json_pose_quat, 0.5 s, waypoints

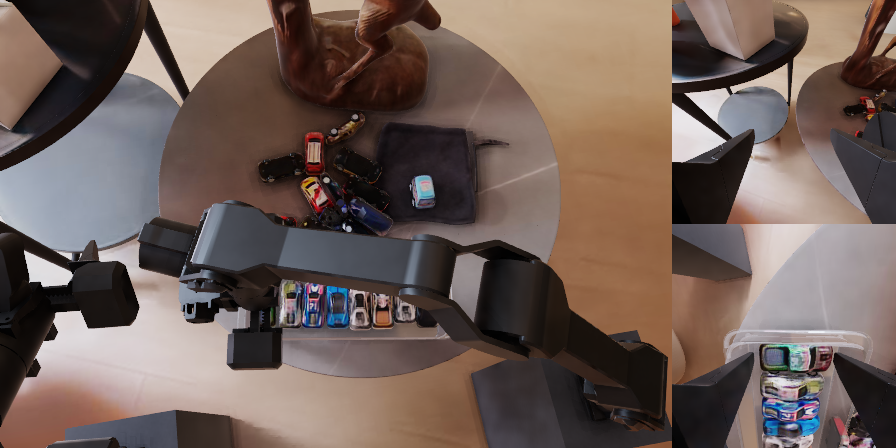R 184 106 25, -1 -1 -100, 99 -14 -1, 73. L 222 291 218, 81 -7 -58, -9 -100 0, 70. Camera 15 40 748, 34 -6 -94, -17 -99 0
{"right": {"position": [0.184, 0.106, 0.025], "rotation": [0.001, 0.757, 0.654, -0.005], "gripper": 0.073}, "left": {"position": [0.222, 0.291, 0.218], "rotation": [0.022, 0.887, -0.038, 0.459], "gripper": 0.070}}

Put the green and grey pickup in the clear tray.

{"right": {"position": [0.184, 0.106, 0.043], "rotation": [0.001, 0.761, 0.649, -0.006], "gripper": 0.072}, "left": {"rotation": [0.022, 0.887, -0.037, 0.459]}}
